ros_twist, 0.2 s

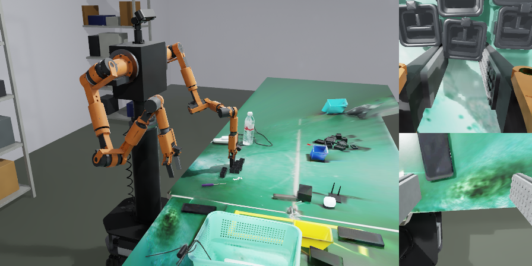R 367 -403 214, 22 0 -97, 1 -100 0, 72. L 473 186 15, 0 0 -100, -1 -100 0, 28. Camera 935 -1682 909, -32 88 -34, 94 34 0

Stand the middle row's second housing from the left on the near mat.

right_twist: {linear: {x: 0.000, y: 0.000, z: 0.000}, angular: {x: 0.00, y: 0.00, z: 0.00}}
right_gripper: {position: 0.072}
left_twist: {linear: {x: -0.036, y: -0.003, z: 0.047}, angular: {x: 0.00, y: -0.01, z: 0.00}}
left_gripper: {position: 0.021}
